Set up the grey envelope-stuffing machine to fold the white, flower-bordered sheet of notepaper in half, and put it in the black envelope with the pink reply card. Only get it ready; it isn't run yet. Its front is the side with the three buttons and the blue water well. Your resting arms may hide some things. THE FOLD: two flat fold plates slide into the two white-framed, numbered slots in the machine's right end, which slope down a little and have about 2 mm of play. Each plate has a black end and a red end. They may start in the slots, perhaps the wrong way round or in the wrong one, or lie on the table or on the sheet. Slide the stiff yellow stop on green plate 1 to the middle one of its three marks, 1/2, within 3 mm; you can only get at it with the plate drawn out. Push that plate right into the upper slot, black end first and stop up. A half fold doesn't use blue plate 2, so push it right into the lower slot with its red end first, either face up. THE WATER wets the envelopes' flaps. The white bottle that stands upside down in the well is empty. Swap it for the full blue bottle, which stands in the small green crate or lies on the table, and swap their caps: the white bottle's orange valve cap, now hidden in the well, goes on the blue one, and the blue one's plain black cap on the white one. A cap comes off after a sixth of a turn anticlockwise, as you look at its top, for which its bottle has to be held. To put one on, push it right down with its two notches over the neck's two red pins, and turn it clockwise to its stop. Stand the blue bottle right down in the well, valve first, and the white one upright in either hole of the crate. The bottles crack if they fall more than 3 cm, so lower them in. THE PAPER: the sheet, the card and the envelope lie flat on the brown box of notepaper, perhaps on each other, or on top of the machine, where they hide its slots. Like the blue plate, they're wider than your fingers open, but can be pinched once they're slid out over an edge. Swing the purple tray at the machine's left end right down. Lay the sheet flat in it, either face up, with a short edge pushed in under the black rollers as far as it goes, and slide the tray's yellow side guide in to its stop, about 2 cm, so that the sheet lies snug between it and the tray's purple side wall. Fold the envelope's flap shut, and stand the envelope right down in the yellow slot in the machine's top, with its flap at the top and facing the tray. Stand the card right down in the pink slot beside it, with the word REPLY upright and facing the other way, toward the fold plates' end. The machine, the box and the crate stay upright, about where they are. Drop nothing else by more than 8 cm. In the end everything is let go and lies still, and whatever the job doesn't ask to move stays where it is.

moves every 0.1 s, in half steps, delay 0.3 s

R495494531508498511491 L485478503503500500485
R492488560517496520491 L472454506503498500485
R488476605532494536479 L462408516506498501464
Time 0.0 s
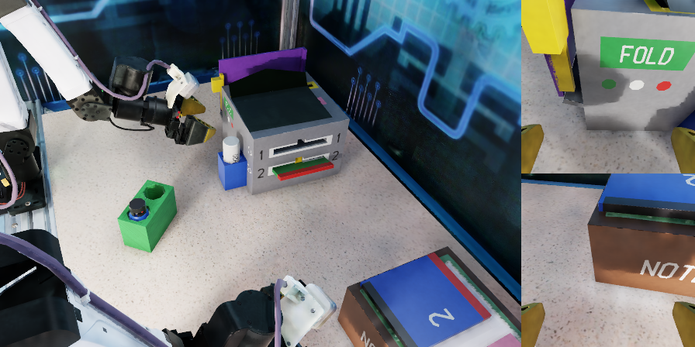C542 R527648330575543550557498418093 L476644452589536527532492406093

R489462637543492545484 L459374525510496500472
R493470649550492558478 L485368541510496507470
R492486652551492567486 L517370547509500513484
R498504653554488577481 L532404544506502518487
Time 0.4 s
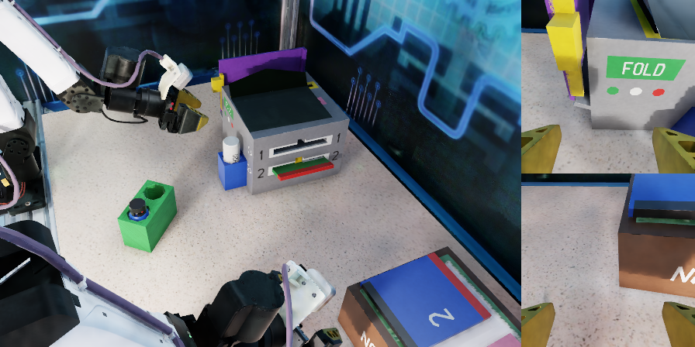C542 R525644343568545558559513421070 L471633454589534530535493406052

R500504656558486579488 L529434536504502519495
R510502659562484581483 L517480517501504519500
R514500661566482583489 L508504507499504516500
R515496663567480582490 L500506500500504510500
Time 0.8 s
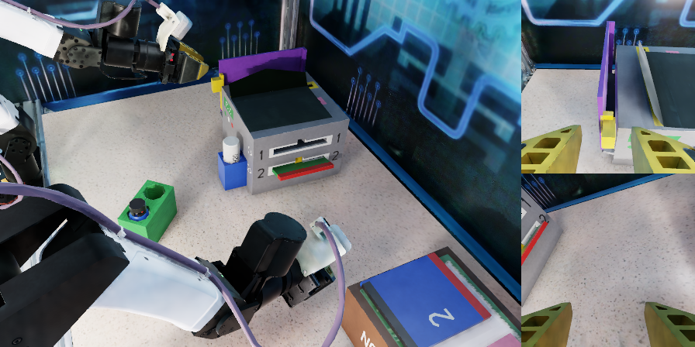C542 R528643366552546572552549431045 L476611462588532535537497407032

R515490663569478581495 L503494500501504504500
R506484654564480567500 L505484504
R498480646555482554500 L507482502
R481482620539484533500 L507480502
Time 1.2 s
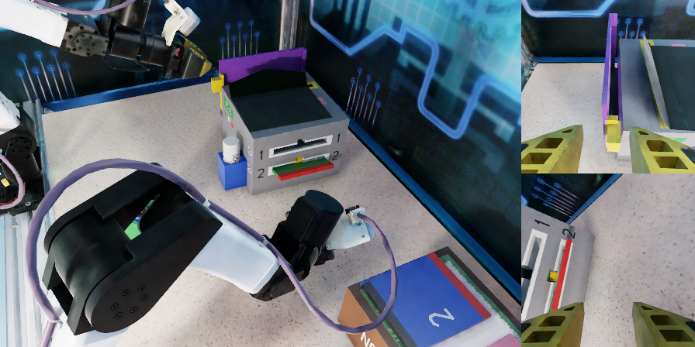C542 R534648389532539586528583452031 L476614462586539534537498407032

R476486602526488518500 L506484501
R478486565518490507500 L503492500
R488484538512494503500
R499486518510496500500
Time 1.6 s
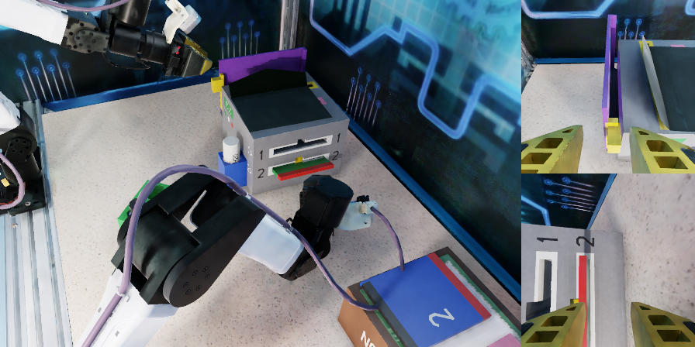C542 R534650408520528594509595470031 L476612462586539533536499407032

R502486513509496498500
R502486513509496496500
R502486513509496496500
R500488510508496497500
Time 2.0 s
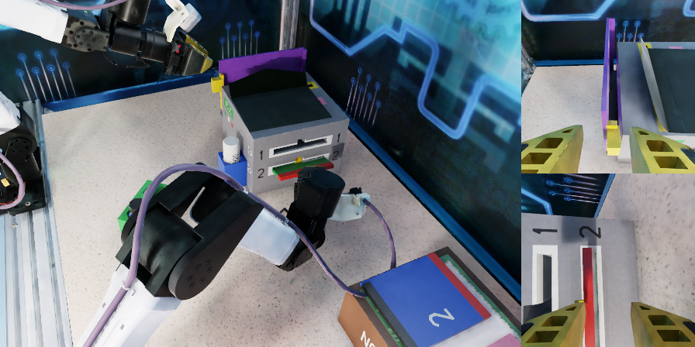C542 R532650411519526595507596472031 L476612462586539532535499407032

R498492507
R496496505
hold
hold
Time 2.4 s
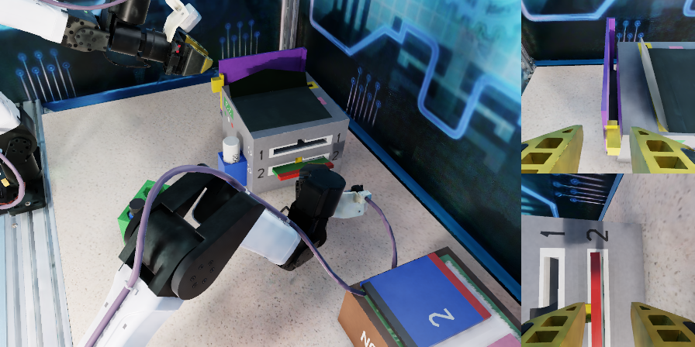C542 R533648413518523596509597475031 L476612462586539532536499407032

R497504500
hold
hold
R492502513 L514504509
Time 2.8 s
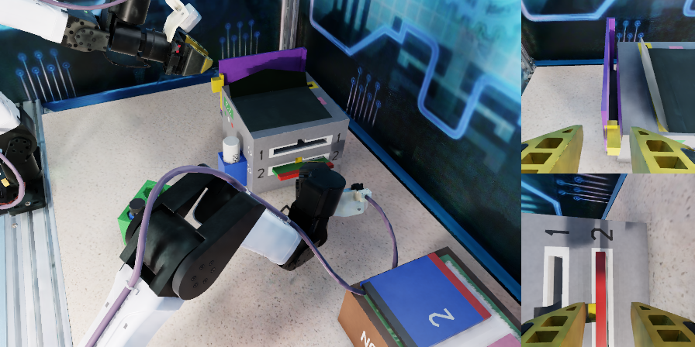C542 R533648413517522596509597476031 L476612462586539532536499407032

R486500525 L527510517502498499500
R488500524 L525508517
R486504525 L525504514
R492508523 L526488515506498491500
R498512521 L532484516507498490500
R501512514496506501500 L525484514506498491500
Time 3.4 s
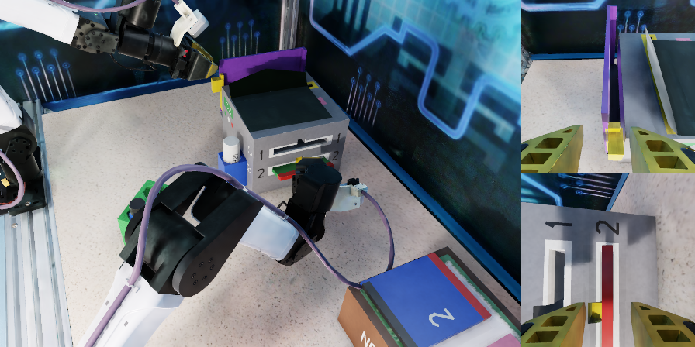C542 R530647417515521597510597478031 L479616464584543532536499407032

R503512508496506501500 L523484511506498491500
R508512501496506501500 L521482512506498491500
R512510499496508501500 L524484512506498491500
R510510497496508501500 L524488512506500491500
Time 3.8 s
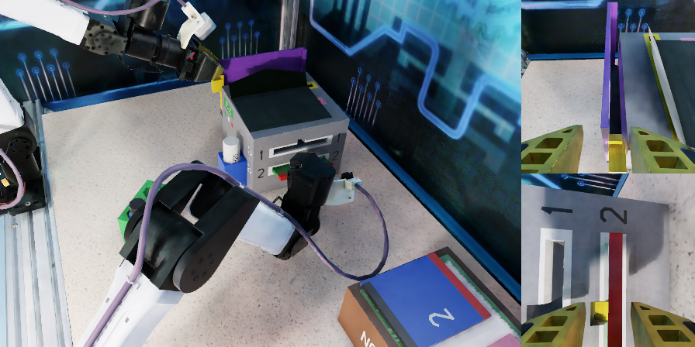C542 R528647420513520597511597479031 L482617465584543532536499407032

R510508497496508501500 L523488511506498491500
R508508497497506502500 L519486509506498491500
R504508499497504502500 L515482507506498491500
R502508499 L511478505506498491500
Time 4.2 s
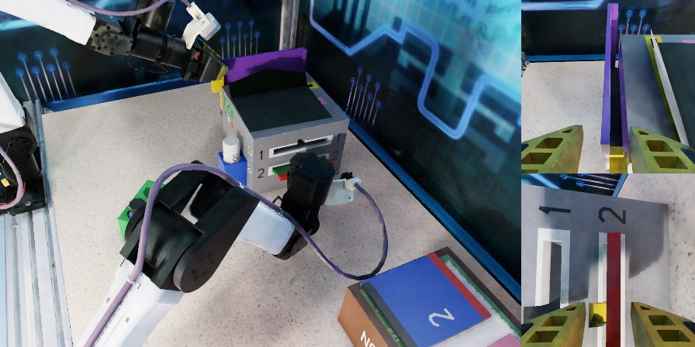C542 R529647420515520597511597478031 L485618466584543532536499407032

R500506500 L511478505506500491500
R498504501 L510482503506500491500
L508484504506500491500
L507486502504498492500
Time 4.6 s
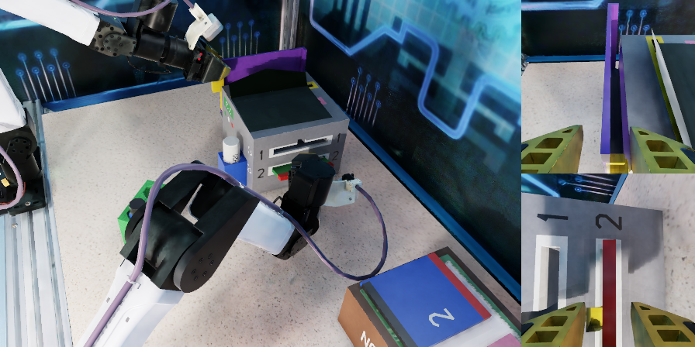C542 R530648419517521596510597477031 L485618467585543532536499407032

L504492502
hold
L498504504
L497508502
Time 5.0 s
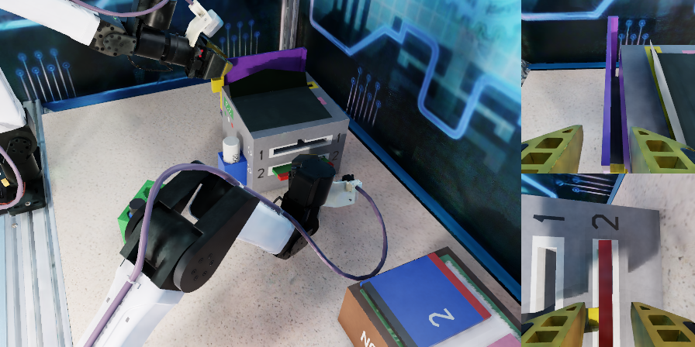C542 R530648420517522596509597476031 L487616467586538533536499407032

L496508501
L497508500
L497508500
L497508500
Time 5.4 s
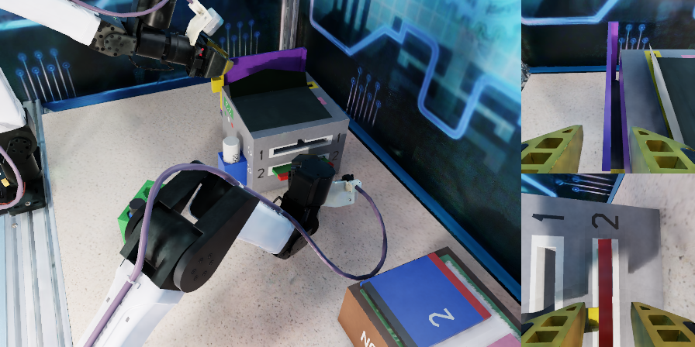C542 R530648420516522596509597476031 L487615468587537533536499407032

L497508500
L497508500
R502500499500500500470 L496508498500500503468
R502500499500500500470 L496508498500500503468
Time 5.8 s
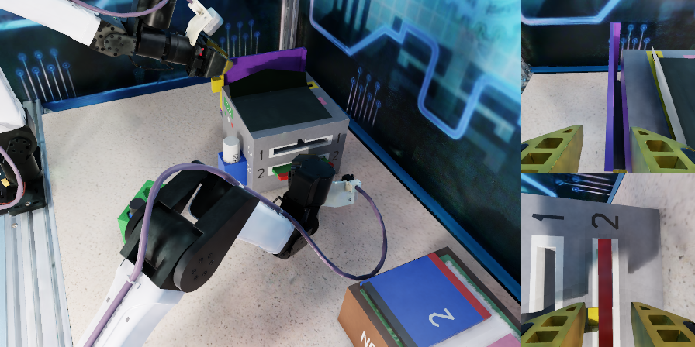C542 R530648420516522596509597476031 L487615468586537534537500407032

R502500499500500500488 L498508497500500503487
R500500497500500500493 L497508500
R500500497500500500493 L497508500500500503495
R500502497500500500493 L496508501500500503495
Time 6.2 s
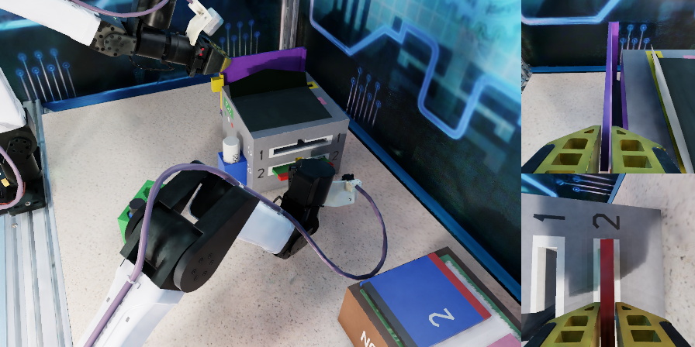C542 R530648420516522596509597477008 L487615468586537534537499407005

L497506500
L497506500
R508496477 L490510520479502495495
R517490455 L481514541458502486495
R523486436 L473522562436504477495
R529480417 L471530568426504473495
R536474400 L471540568420506472495
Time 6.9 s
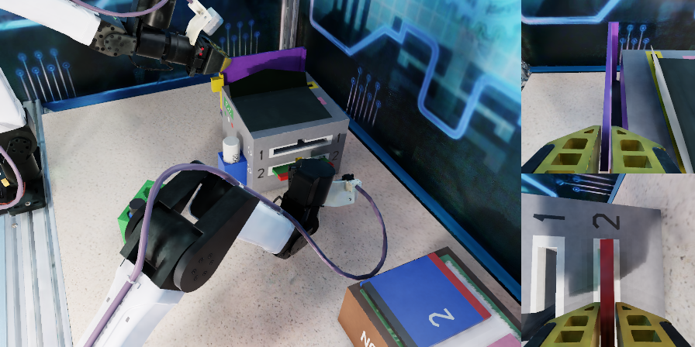C542 R530648420516521596509597477008 L486615470587537531536492407005

R542472388 L471548566419506470495
R550468382496498498493 L472558563417504471495
R551468383 L473564557419504470495
R547468391495502496493 L477568547422504471495
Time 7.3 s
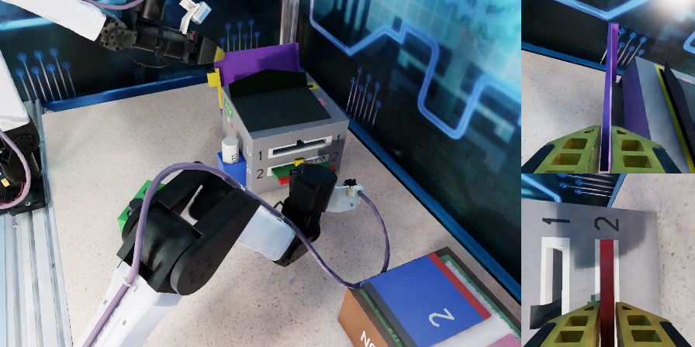C542 R531646413516521597509597478008 L482619481593532516531452418005

R538470400495504496493 L480570540423504472495
R527476428495504496493 L483566527431504474495
R518480450495504496493 L485564521438504476495
R511484467495504496493 L490542510459504485495
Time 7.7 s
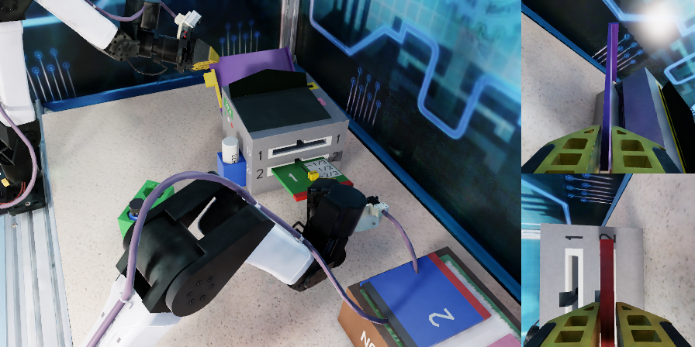C542 R537643399513520597508597479008 L479628490598521505520419445005

R504472482500502493493 L493524500477504492495
R481446481503500490493 L495514496489504498496
R462426476503500490493 L496514498490504500495
R445402466506500491493 L496514498490504500495
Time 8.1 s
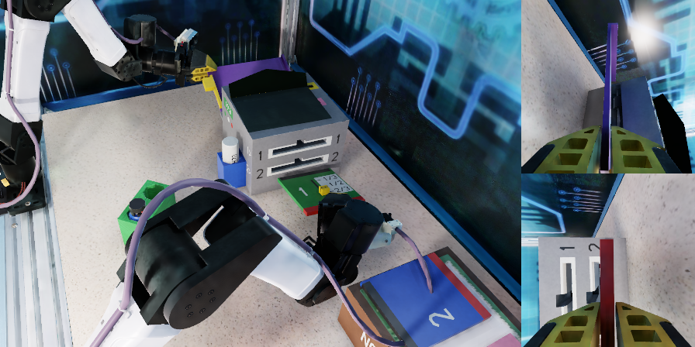C542 R541646393516524596505597475008 L477635493599513501512407465005

R438378466511502487493 L496514498490504500495
R430374462520504490493 L496514498490504500523
R426386460528508494493 L496514498491502502523
R424398457536514498493 L496510498494502502517
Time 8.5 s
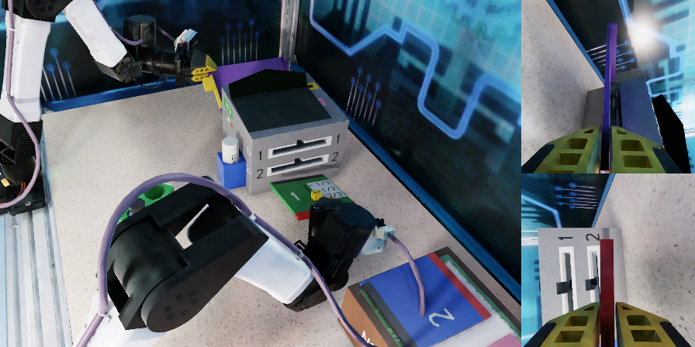C542 R534641387517526595504596473008 L477635493599512501511407466005

R428400456543518501493 L499494496
R438392459546518499493 L499494496
R446380463548518495493 L500494497
R443388480539520489493 L475492486504502502500
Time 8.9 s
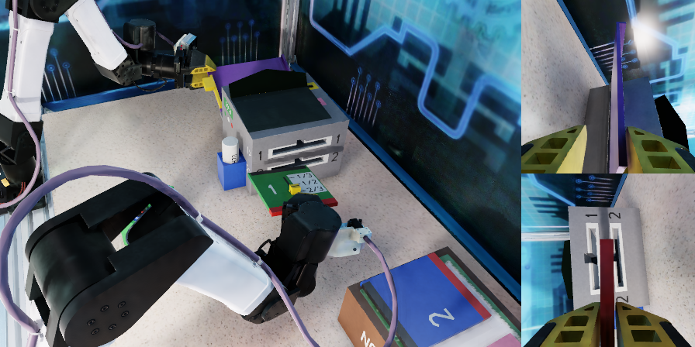C542 R521634379521521596498598479008 L477637493599512500512405470027

R434406494532522486493 L449490475507502502500
R418424506525524487493 L428486466511500505500
R413440507521530487493 L419482467514500505500
R415448503517534490493 L460462452515502507500
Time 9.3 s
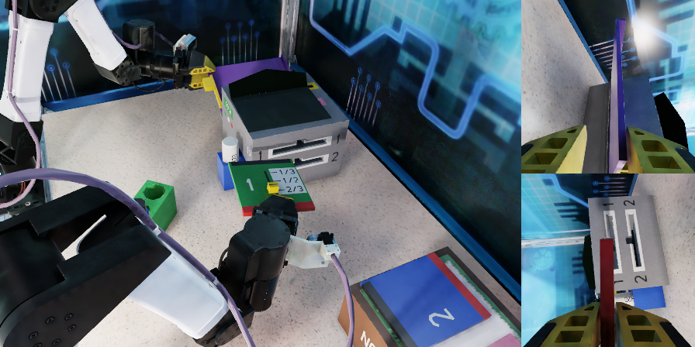C542 R510627376528510595495599491008 L474638491599513499512405470027

R422444498519540489493 L504438435515508507500
R435442493520540490493 L545412402518512511500
R447444489521542492493 L564406381516512518500
R483444483522534493493 L567416372515510527500
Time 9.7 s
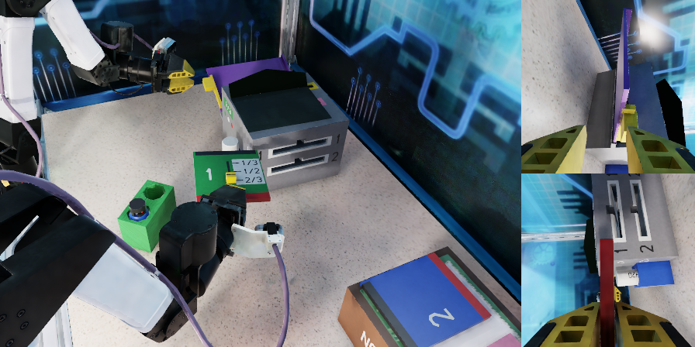C542 R491628380535510593496599491008 L464636486599517500516406470027

R507446480521528495493 L566428380513508535500
R522446476521520495493 L562436385518506541500
R517446480519514496493 L555440383523506545500
R511448485520510497493 L538448373530510548505
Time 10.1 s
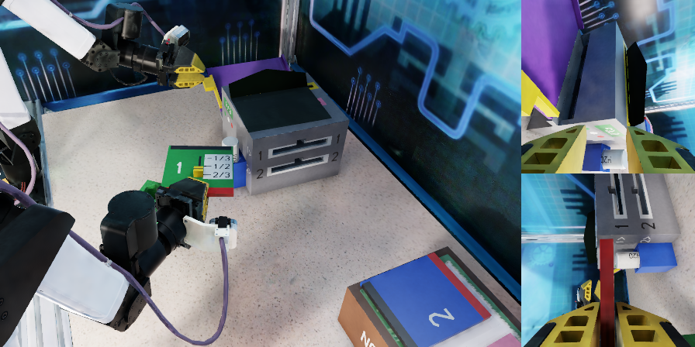C542 R482627382545509589498600491008 L476621462596524486517409461027

R507448485520506497493 L525452368535514548505
R505456489518504497493 L508458365545520551505
R502470493513502498493 L494460363552524551500
R500486497506500498493 L477476363565534554500
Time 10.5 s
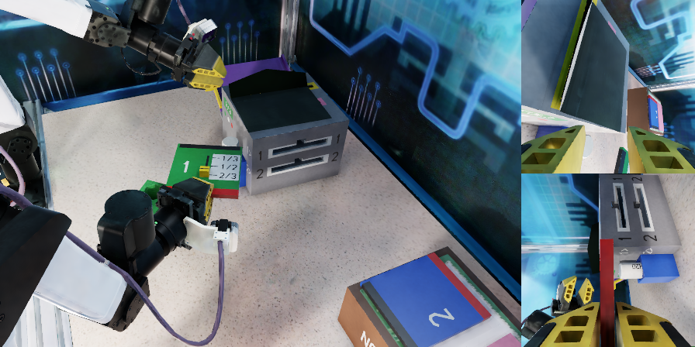C542 R484624380550505586499600495008 L487611438587544477528418450031

L462500364574540560500
L445522377588552562500
L434528390601562560500
L444542434599562551500
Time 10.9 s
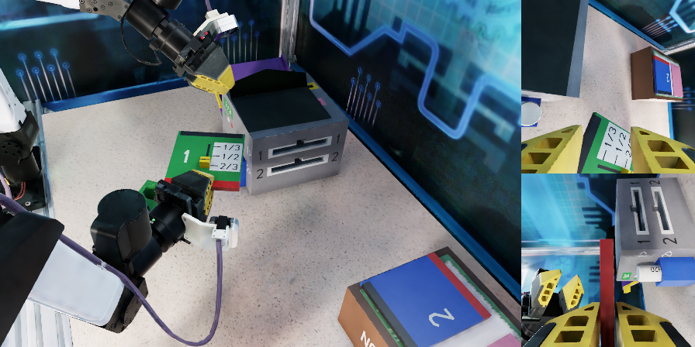C542 R484620379551500586500600500008 L489601409571565473528439426033

L458550469594560540500
L465544513570538528500
L472522533549522516500
L479496533529510506500
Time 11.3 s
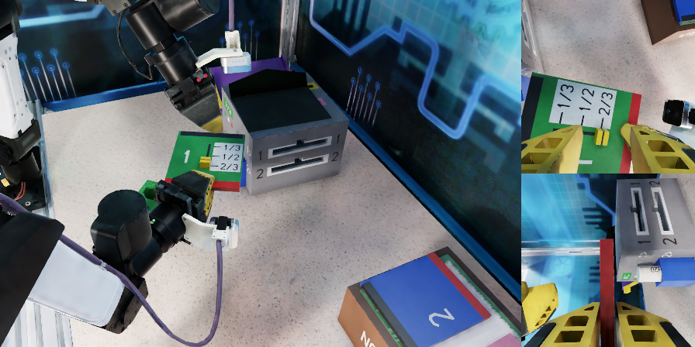C542 R484620379551500586500600500008 L485606387545588483506478403033

L488482524520506500500
L493480518515504497500
L495480514514502495500
L497486512510502497500
